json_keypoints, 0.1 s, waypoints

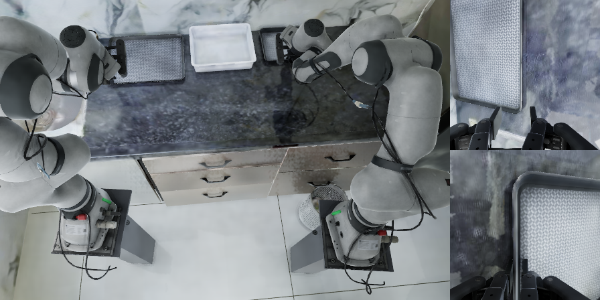R 734 -274 17, 41 5 -91, 90 13 42, 14. L 489 443 170, 40 6 -91, -90 -13 -41, 40. Camera -280 -11 1125, 44 1 -90, 5 -100 1
{"right": {"points": [684.3, -280.7, 126.3, 718.3, -276.3, 10.1, 749.1, -271.9, 24.3]}, "left": {"points": [440.6, 436.9, 279.4, 461.7, 439.7, 157.5, 516.4, 447.3, 182.1]}}

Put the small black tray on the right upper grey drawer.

{"right": {"points": [669.9, -283.0, 156.6, 691.1, -280.3, 34.7, 745.9, -272.7, 59.4]}, "left": {"points": [441.5, 437.3, 280.0, 461.8, 439.8, 158.0, 516.6, 447.1, 182.2]}}
